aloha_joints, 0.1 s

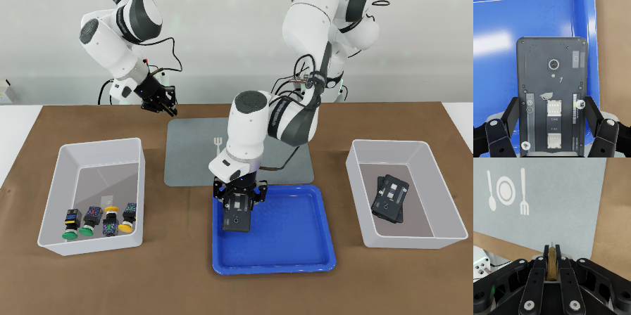R joints 11 -32 7 -161 41 129 -13, 318 -209 116, -3 47 -88, 6 -88 -47, 11. L joints -44 35 8 -86 0 134 -29, 649 -2 74, 23 -6 -97, -10 -99 4, 75. Camera 1037 -33 853, -58 3 -81, 3 100 2
[-0.765, 0.605, 0.142, -1.493, -0.003, 2.335, -0.510, 0.85, 0.191, -0.560, 0.116, -2.805, 0.714, 2.250, -0.220, 0.13]

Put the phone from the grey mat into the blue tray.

[-0.785, 0.754, 0.195, -1.356, 0.030, 2.333, -0.631, 0.40, 0.191, -0.560, 0.116, -2.805, 0.714, 2.250, -0.220, 0.00]
